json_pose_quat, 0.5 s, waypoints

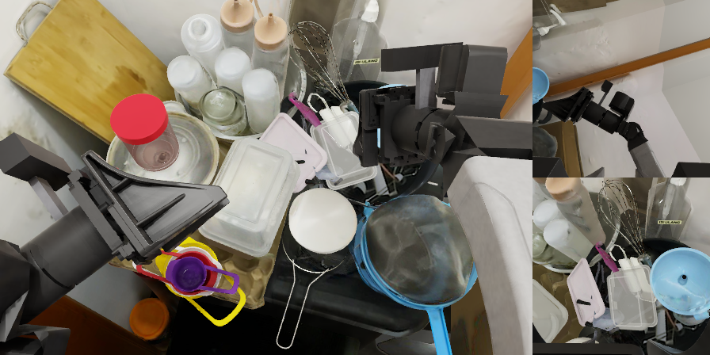R 500 -58 229, 59 45 -67, 51 -85 -13, 56. L 273 93 396, 80 -58 17, -30 -14 94, 34. Camera 125 -6 729, 48 15 -86, 28 -96 -1
{"right": {"position": [0.500, -0.058, 0.229], "rotation": [0.162, -0.887, -0.219, -0.372], "gripper": 0.056}, "left": {"position": [0.273, 0.093, 0.396], "rotation": [0.623, 0.612, 0.205, 0.441], "gripper": 0.034}}

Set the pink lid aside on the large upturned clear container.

{"right": {"position": [0.514, -0.031, 0.191], "rotation": [0.440, -0.820, -0.181, -0.319], "gripper": 0.035}}
